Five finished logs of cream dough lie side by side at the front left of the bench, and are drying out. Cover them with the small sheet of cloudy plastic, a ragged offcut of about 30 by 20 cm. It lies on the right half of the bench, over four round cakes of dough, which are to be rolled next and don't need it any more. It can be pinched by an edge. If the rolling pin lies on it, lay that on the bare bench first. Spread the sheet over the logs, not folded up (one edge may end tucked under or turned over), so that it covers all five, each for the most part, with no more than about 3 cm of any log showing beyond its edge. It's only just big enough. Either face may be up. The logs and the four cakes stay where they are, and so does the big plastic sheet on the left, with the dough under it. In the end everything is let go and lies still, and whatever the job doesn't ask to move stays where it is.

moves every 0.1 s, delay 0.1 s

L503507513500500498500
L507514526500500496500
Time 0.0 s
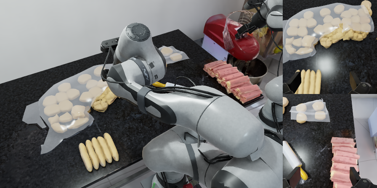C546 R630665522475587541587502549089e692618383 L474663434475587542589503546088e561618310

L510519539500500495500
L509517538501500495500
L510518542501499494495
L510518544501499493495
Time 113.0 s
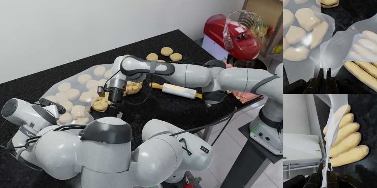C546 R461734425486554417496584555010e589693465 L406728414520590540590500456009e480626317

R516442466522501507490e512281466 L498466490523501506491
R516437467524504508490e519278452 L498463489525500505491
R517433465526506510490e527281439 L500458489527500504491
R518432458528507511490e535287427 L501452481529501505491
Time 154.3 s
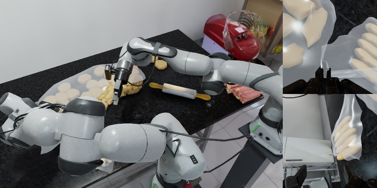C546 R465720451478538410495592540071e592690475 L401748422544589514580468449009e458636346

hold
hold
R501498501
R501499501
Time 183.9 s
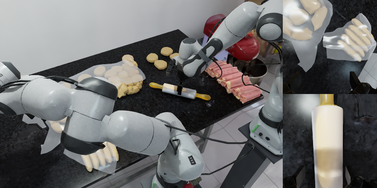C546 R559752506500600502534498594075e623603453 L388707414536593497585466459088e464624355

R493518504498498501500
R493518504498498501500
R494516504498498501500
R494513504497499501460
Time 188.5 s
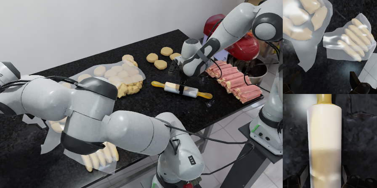C546 R562755510498600501533499594071e622604455 L388707414536593497585466459088e464624355

R501503499500500499513
R503505499
R503506499
R502505499
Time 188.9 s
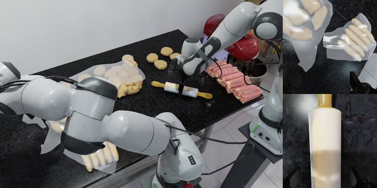C546 R562754510497600501534499594088e623604455 L388707414536593497585466459088e464624355

R501505500
R500504500
R499503500
R499501501
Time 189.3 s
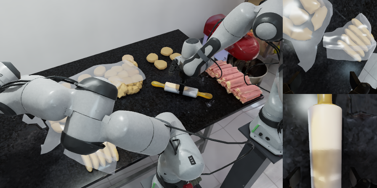C546 R563755510498600501533500594088e622604455 L388707414536593497585466459088e464624355

R498500501
R498489502
R498479503
R501457501
R505437499
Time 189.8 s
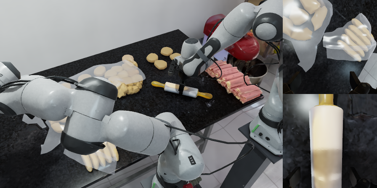C546 R562754510499600501532499595088e624603455 L388707414536593497585466459088e464624355

R510422496
R515415492
R519414489
R522416487
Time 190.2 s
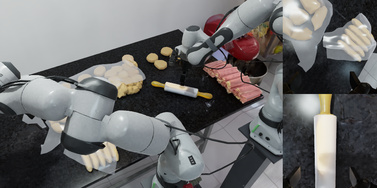C546 R563734511500600502532498595088e636597451 L388707414536593497585466459088e464624355

R519441487
R515466489
R511488492
R509500495
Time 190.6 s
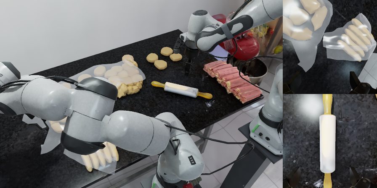C546 R566716509498600501532500595088e652592448 L388707414536593497585466459088e464624355

R507502497
R504500498
R501497500
R499496500
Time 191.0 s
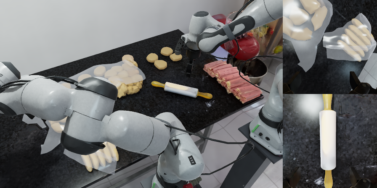C546 R568717508500600501533499594088e653592447 L388707414536593497585466459088e464624355

R499496500
R499498500
hold
hold
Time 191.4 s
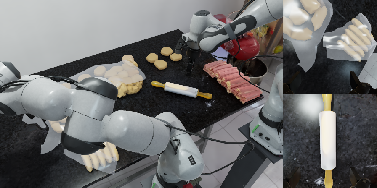C546 R568716508499600501534499594088e655592447 L388707414536593497585466459088e464624355

hold
hold
hold
hold
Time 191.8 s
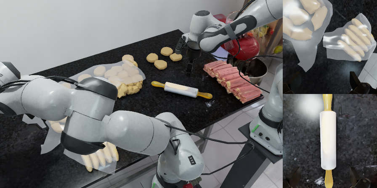C546 R568716508499600501534499594088e655592447 L388707414536593497585466459088e464624355

hold
hold
hold
hold
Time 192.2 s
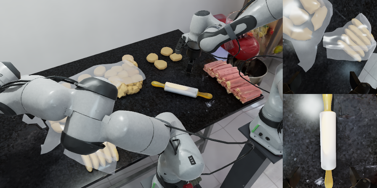C546 R568716508498600501534499594088e655592447 L388707414536593497585466459088e464624355

hold
hold
hold
hold
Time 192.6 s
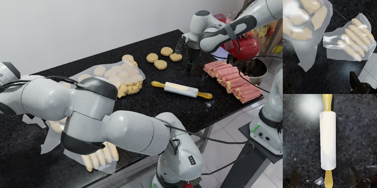C546 R568716508498600501534499594088e655592447 L388707414536593497585466459088e464624355

done
